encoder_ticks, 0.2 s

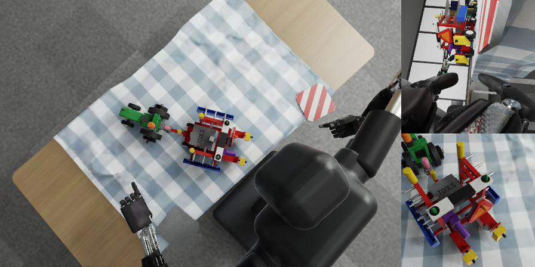R joints -23 -88 100 -95 -127 -16 51, 68 -321 15, 59 80 5, 9 0 -100, 25, tips 17 26 145, -1 76 139, -2 40 81, -17 39 79, -33 39 78. L joints -17 70 -13 -104 -38 11 13, 383 325 143, 64 -29 -71, 56 -45 69, 41, tips 6 21 147, 21 85 138, 14 40 79, 28 40 75, 44 41 72. Camera 292 112 1104, 7 -7 -99, -70 -72 0
1784,1045,3183,961,605,1862,2627,25,17,26,145,-1,76,139,-2,40,81,-17,39,79,-33,39,78,1859,2849,1902,866,1613,2168,2199,41,6,21,147,21,85,138,14,40,79,28,40,75,44,41,72

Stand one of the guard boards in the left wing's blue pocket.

1783,1047,3184,978,600,1883,2632,32,17,27,145,0,76,139,-2,40,81,-17,39,79,-33,39,78,1859,2849,1902,866,1613,2168,2199,47,6,21,147,21,84,137,14,40,79,28,40,75,44,41,72
